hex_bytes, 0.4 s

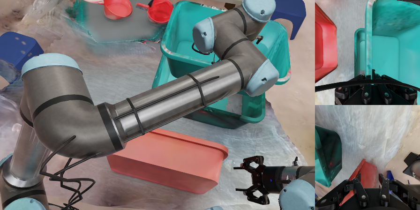R 338 760 218, -43 87 25, 4 29 -95, 63. L 283 609 561, 6 97 23, 24 -23 94, 7. Camera 956, 7 84 54, 100 -9 0

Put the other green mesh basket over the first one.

8008008008008008004A68007C092A800800800FFD
